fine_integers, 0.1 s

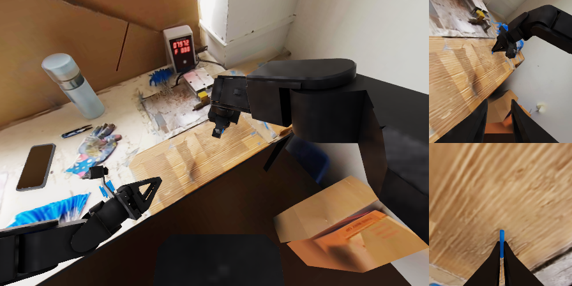R 625 -12 15, 0 -2 -100, 29 96 -2, 4. L 370 172 143, 74 -60 -31, -20 -63 75, 29. Base. Camera 217 25 600, 50 0 -87, 0 -100 0
62453,-1220,1500,4605,31060,-317,370,37027,17249,14281,20125,2290,10249,2937,0,0,0

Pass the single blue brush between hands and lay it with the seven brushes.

63239,-1552,3504,4558,30928,-247,0,37019,17257,14252,20132,2278,10249,3026,0,0,1
